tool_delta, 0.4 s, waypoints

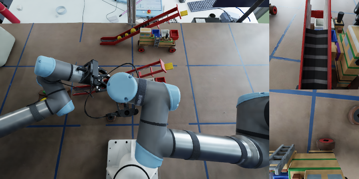R -39 558 173, -3 97 26, -99 0 -13, 64. L -123 590 241, 69 72 9, 12 1 -99, 50. Camera 699, 1 95 32, 100 -1 0

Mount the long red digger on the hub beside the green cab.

R500500500500500500459 L500506500500500500459
